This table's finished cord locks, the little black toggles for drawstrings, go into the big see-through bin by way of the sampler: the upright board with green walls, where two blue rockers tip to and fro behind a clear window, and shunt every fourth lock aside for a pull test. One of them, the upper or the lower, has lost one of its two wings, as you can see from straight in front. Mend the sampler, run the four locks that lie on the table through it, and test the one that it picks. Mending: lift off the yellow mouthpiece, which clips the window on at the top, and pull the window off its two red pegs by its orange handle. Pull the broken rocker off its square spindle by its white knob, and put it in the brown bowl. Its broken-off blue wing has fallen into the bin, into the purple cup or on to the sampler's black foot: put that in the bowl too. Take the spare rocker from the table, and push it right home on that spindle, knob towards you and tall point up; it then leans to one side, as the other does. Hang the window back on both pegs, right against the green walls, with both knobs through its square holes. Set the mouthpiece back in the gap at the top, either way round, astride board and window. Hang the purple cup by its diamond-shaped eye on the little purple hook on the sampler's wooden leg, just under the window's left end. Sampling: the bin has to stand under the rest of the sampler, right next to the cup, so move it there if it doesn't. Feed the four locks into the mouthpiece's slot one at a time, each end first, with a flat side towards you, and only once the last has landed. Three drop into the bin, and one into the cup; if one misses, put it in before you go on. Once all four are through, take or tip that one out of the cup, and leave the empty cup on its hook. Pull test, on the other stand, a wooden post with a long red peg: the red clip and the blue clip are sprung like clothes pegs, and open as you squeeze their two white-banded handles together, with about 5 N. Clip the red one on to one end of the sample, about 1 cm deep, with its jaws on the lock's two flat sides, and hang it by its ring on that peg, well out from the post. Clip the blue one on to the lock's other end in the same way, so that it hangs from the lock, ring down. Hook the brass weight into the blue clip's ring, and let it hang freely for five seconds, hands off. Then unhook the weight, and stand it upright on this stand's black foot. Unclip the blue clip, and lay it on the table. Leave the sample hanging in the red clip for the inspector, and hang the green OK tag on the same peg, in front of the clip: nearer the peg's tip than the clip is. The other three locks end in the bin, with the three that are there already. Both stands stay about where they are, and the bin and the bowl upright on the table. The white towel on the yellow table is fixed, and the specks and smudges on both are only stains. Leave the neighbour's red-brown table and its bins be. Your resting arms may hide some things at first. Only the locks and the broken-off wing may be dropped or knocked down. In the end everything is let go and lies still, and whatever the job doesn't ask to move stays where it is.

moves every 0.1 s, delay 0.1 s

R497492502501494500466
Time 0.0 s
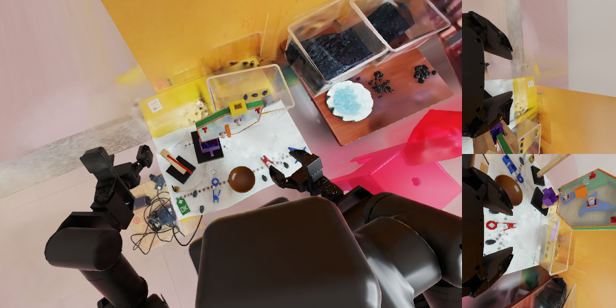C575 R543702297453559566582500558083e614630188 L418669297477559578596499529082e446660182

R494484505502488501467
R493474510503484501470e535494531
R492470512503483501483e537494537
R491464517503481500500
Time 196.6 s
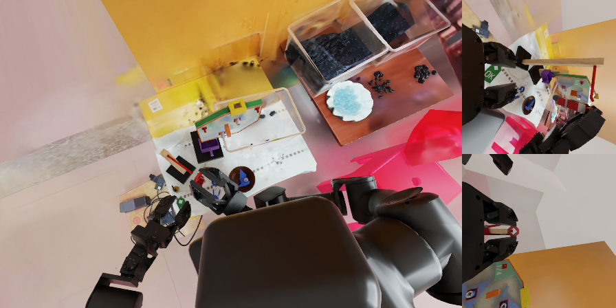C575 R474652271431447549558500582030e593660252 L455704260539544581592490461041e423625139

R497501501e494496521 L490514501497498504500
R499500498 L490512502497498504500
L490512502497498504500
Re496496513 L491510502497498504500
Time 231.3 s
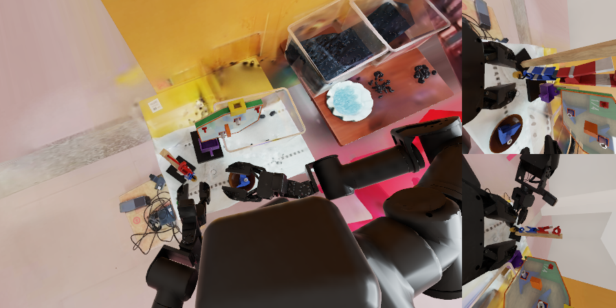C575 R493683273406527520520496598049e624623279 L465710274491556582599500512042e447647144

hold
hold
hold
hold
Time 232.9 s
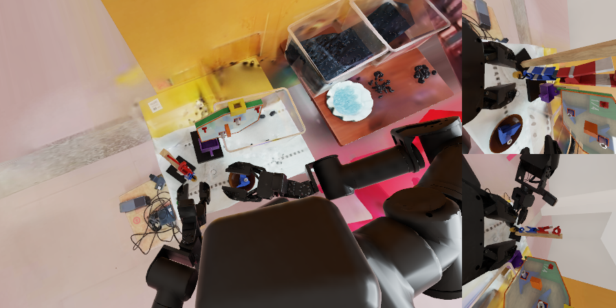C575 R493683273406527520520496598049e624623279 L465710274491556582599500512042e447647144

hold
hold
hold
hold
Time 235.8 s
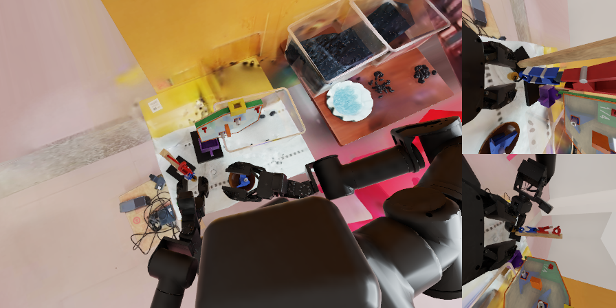C575 R493683273406527520520496598049e624623279 L463714280490556582599500512042e449651149

L502501501
hold
hold
hold
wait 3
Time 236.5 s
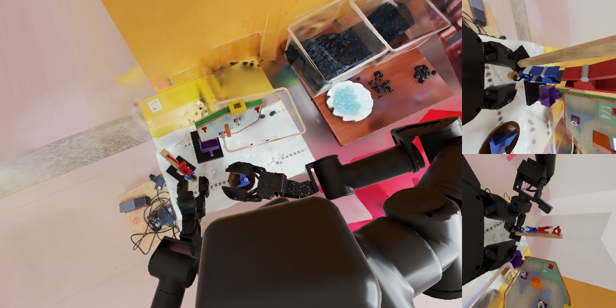C575 R493683273406527520520496598049e624623279 L464715280491556582599500512042e449651149

hold
L500500500500500500460
L500500500500500500460
L500500500500500500466
L500500500500500500477
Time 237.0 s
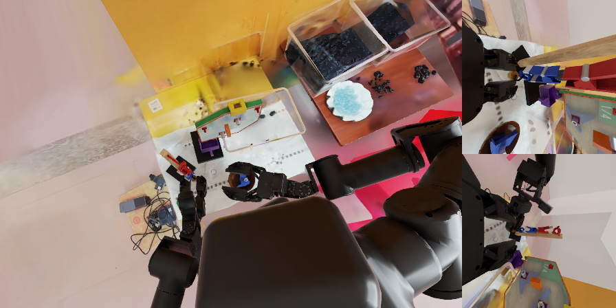C575 R493683273406527520520496598049e624623279 L464715281491556582599500512024e449651149

L500500500500500500476
L500500500500500500476
L501496500
L501492499
L505491497
L507494494
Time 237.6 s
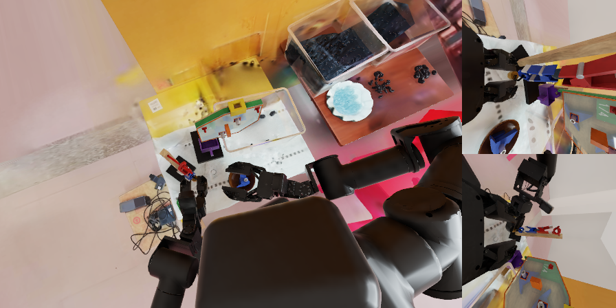C575 R493683273406527520520496598049e624623279 L465713280491556582599500511024e449651149

L510497492
L512498491
L512502482503504501490
L512504473505507501490
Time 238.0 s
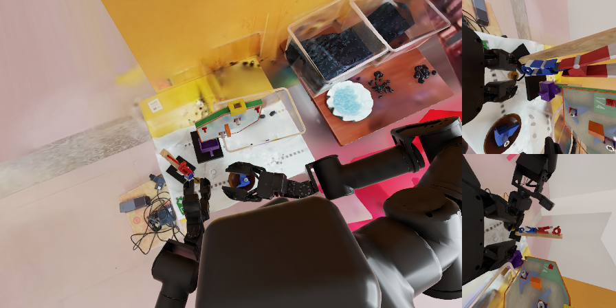C575 R493683273406527520520496598049e624623279 L468712278491555583599500511024e449649146

L493506471505510500490
L477501477506511499490
L469498485505507501490
L471497499501506501490
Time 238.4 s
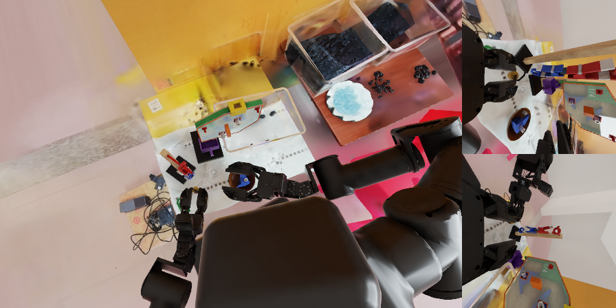C575 R493683273406527520520496598049e624623279 L467712269502548587600499498024e441641140

L471495511499508500490
L465491518499507501490
L475497522497506502490
L486503523496505502490
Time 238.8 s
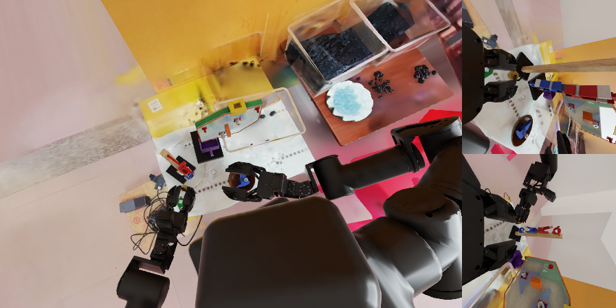C575 R493683273406527520520496598049e624623279 L456712271511549586599498488024e432637142

L492503522497504501490
L495503518497503501490
L497502514498503501490
L498500512499503500490
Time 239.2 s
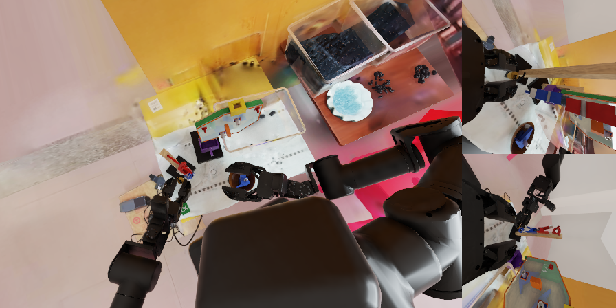C575 R493683273406527520520496598049e624623279 L452714279516555582598500481024e429640150

L498500508
L499502504
L500505502
L500507501
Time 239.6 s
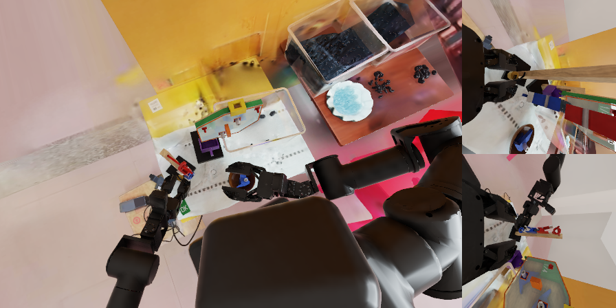C575 R493683273406527520520496598049e624623279 L451715281518556581598500479024e428641153

L500505502
L500503501
hold
L500499502
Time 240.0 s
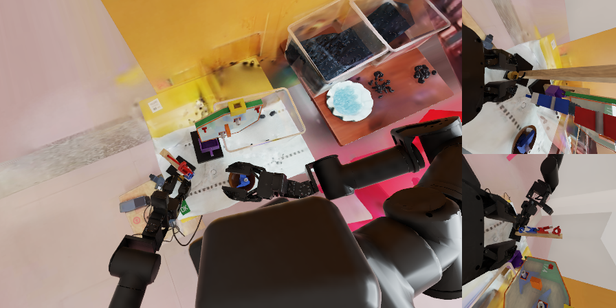C575 R493683273406527520520496598049e624623279 L451718281518556581598500479024e429643153

L500499502
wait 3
L500499500500500500525
L500499500500500500525
L500499500500500500522
L500499500500500500510
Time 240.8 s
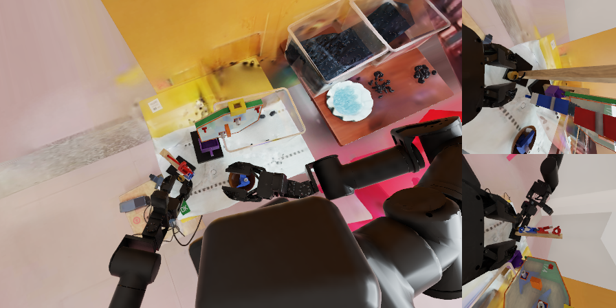C575 R493683273406527520520496598049e624623279 L451718281518556581598500479038e429643153

hold
hold
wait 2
L498494491
L496487481
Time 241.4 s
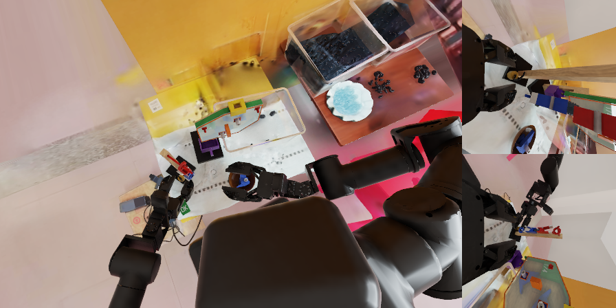C575 R493683273406527520520496598049e624623279 L451717281518556581598500479047e429642153

R493505503500504500500 L495487475497497500500
R486510505499508501500 L496491474495494499500
R483513503499510501500 L499495475492490499500
R484514504499510500500 L499500474490487498500
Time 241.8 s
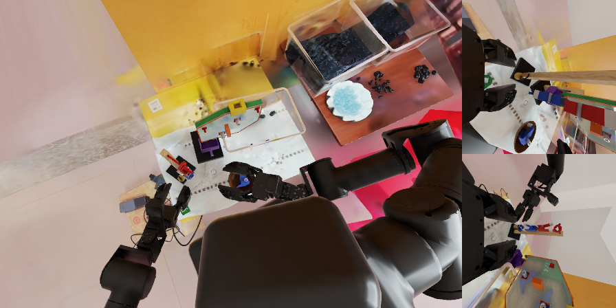C575 R489685275407526527528497596049e621628279 L449713272512560579599498486047e426635147

R484512501499510501500 L501499476490487498500
R484511500499511501500 L499500477490487498500
R485510495500510501500 L501498479491488498500
R486507492501510501500 L500499480491488498500
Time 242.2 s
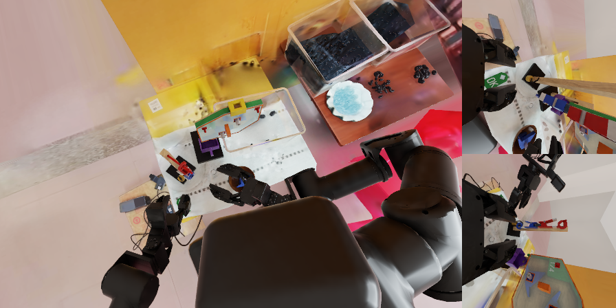C575 R484689276412525540540498591049e614637277 L448713264501569572600496503047e427633143

R488505489501510501500 L500499481491488498500
R489503487500509501500 L499499482492489498500
R490503489500508500500 L499499483493490498500
R489502490501507500500 L499499483493490498500
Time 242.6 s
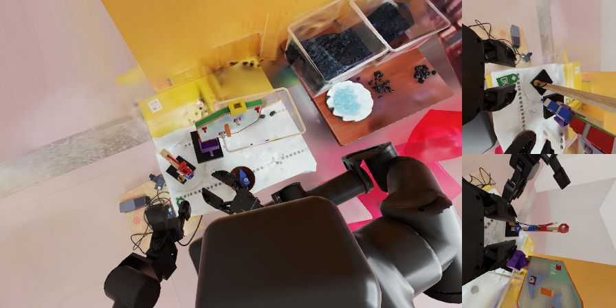C575 R478691272419523553554498584049e604647271 L447712255490579561598495521047e432635140

R488502494501505500500 L500499485493490498500
R488504498501504500500e481510497 L499500485493490499500e518510498
R489504504501503500500e484506502 L499500486494491499500
R489503505 L499498488495492498500
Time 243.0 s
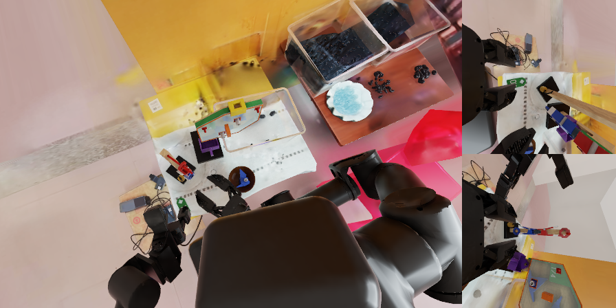C575 R473692271423522559560497580049e598652268 L447712248484585550594497535047e437637139

R494502504 L500499492497495499500
R495501504 L500500494497496500500
R494501504 L500501492496495499500
R493500505 L500500493497495499500
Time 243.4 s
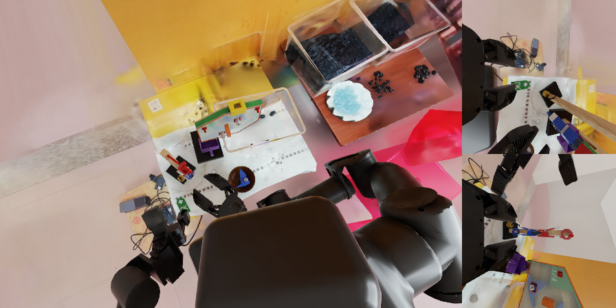C575 R471693272423522560560496580049e595653269 L447712244481588544591498542047e441639139

R496500504 L498499497498497500500
R498500502 L500500496498497499500
L499500495497496499500
L499500493497495499500
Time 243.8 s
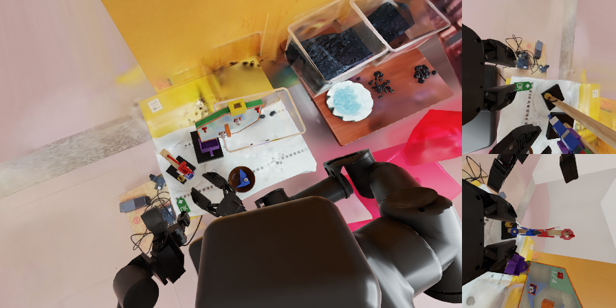C575 R470693273423522560560496580049e594653269 L447712242480590539588499547047e442641139

L499500496498497500500
L499500498
hold
hold
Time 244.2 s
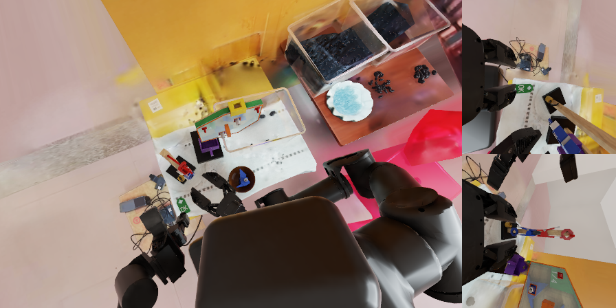C575 R470693273423522560560496580049e594653269 L446712240479591536587500550047e443641139

hold
R493501505499501501500
R488502508
R487502509499501502500
R491502507
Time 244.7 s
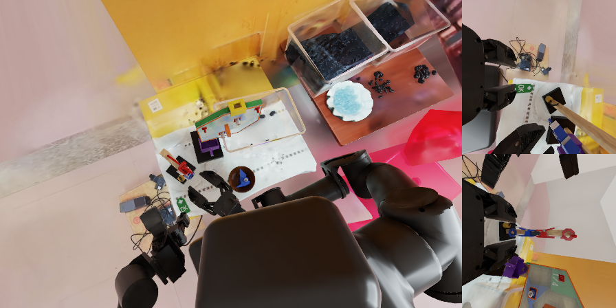C575 R467693275423522560561498579049e592654269 L446712240479591536587500550047e444641139

R493502506
R494502506
R494501506
R495501505
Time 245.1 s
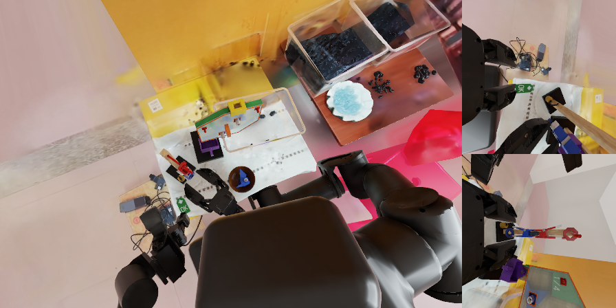C575 R464694277423521560561499579049e589655269 L446712240479591536587500550047e444641139

R494501505
R495502505
R497501503
hold
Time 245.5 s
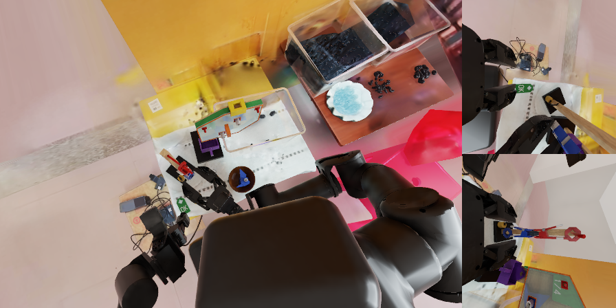C575 R462695279423521560561499579049e588655269 L446712240479591536587500550047e444641139

hold
hold
hold
R503500504500501500460
R505500507500501500460
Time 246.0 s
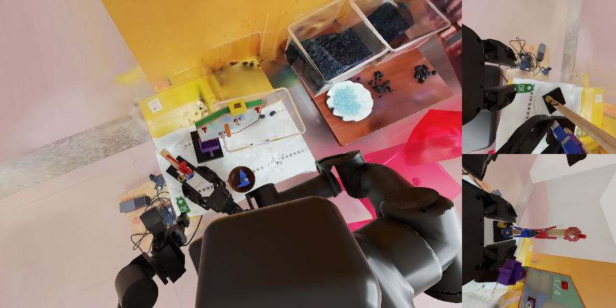C575 R461695279423521560561499579049e587655269 L446712240479591536587500550047e444641139

R505500506500500500460
R502499502500500500478
R500498500500500500480
R500498499500500500480
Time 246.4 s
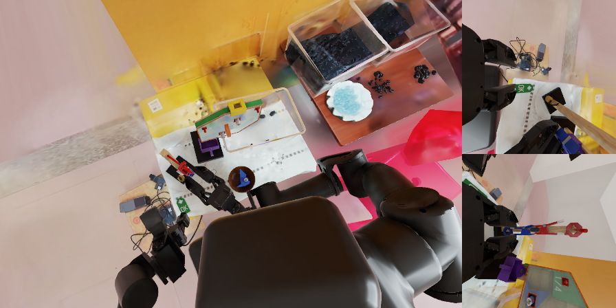C575 R463695281423522561562499579021e589654270 L446712240479591536587500550047e444641139

R500503499500500500480
R500507500
R500509500
R501509498
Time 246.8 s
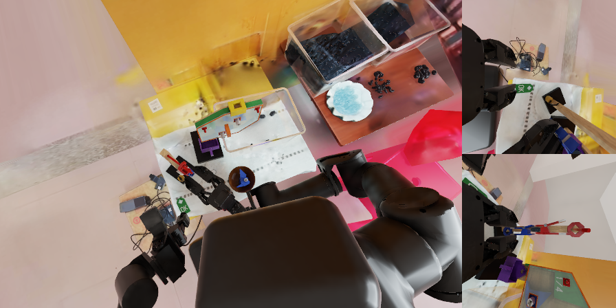C575 R463696281424521561562499578021e588655269 L446712240479591536587500550047e444641139

R501508498
R501509498
R500508498
R501505498
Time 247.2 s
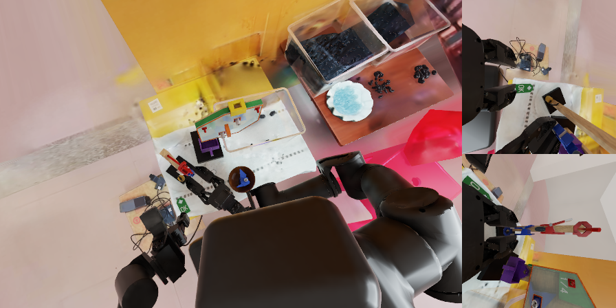C575 R463699282424521561562499578021e588655268 L446712240479591536587500550047e444641139

R501502498
R501501498
R501501498
R501501498
R501501498
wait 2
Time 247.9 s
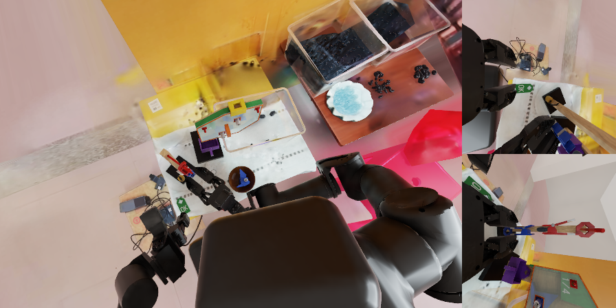C575 R463700281424521561562499578021e588656268 L446712240479591536587500550047e444641139

hold
hold
R512498492499500500490 L504503504
R525495484 L508505507
R521496484498500500490 L507504506
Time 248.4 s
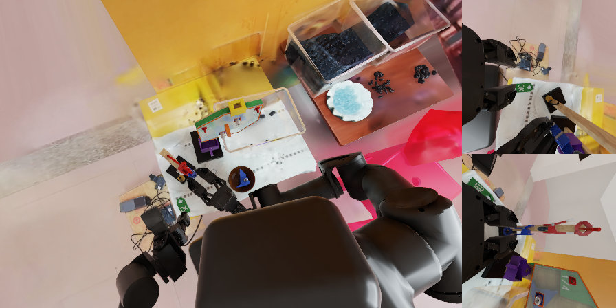C575 R466700279424522561562499578021e590655268 L447713241479591536587500550047e444642140

R523499489493500498490 L506503506
R530501494490501496490 L506503507
R530502495491501496490 L507503507
R529502494489501496490 L507503506
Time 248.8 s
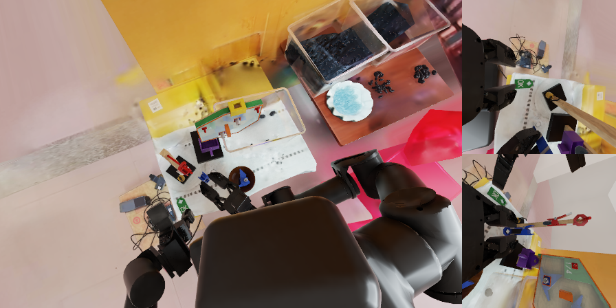C575 R477700276425530559563504578021e600651269 L450714244479591536587500550047e446645143

R533504496487501495490e524480512 L507504506
R526502497491500496490e518483512 L505503505
R524499498492500497490 L505503506
R530501498489501496490 L506504507
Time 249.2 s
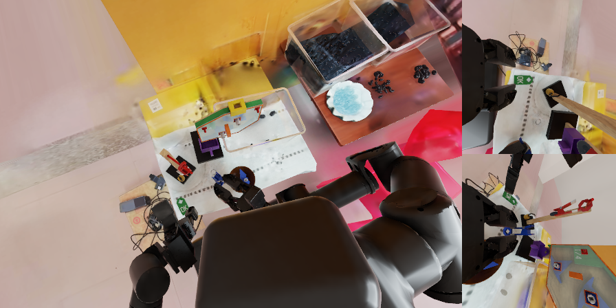C575 R489702274428544555564511576021e609644272 L453715246479591536587500550047e448648145

R523501499492501497490 L505503505
R521500498491501497490 L505503505
R529503497488501495490 L505504506
R534503500487502493490 L505502505
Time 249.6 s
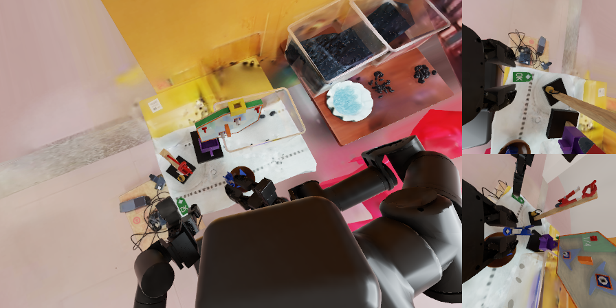C575 R501704273432556548567518572021e617637273 L455717248479591536587500550047e449650147

R531502500487502494490 L501500502
R528501501488502494490
R528501504488503493490
R525500506488503492490
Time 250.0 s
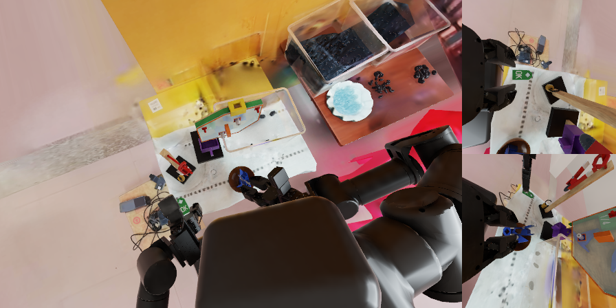C575 R515707272441571538572525565021e626625275 L456717249479591536587500550047e450651148

R524501507489503492490
R522500509489503491490 Le505501499
R521501510488504490490 Le505501499
R517500514489504490490
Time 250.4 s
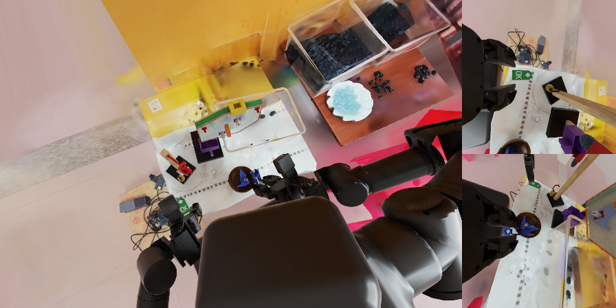C575 R527710273454585526579526556021e630616277 L456717249479591536587501550047e451651148

R516501515489504489490
R514501518489505487490
R514502520490505487490
R511501520491505488490
